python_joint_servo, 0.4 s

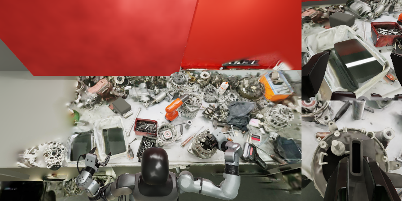R joints -129 -126 103 -2 52 40 72, 234 -316 168, 52 37 -77, 58 -81 0, 16. L joints 8 45 98 -46 -35 87 -82, 154 287 183, 90 -32 -29, -33 -94 4, 82. Camera -81 43 1098, 52 -1 -85, 2 -100 2
right.servo_j([-2.260, -2.196, 1.794, -0.037, 0.913, 0.697, 1.251])
right.gripper.move(0.016)
left.servo_j([0.144, 0.792, 1.707, -0.798, -0.611, 1.510, -1.425])
left.gripper.move(0.082)

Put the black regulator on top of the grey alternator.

right.servo_j([-2.258, -2.204, 1.827, -0.048, 0.925, 0.676, 1.226])
right.gripper.move(0.000)
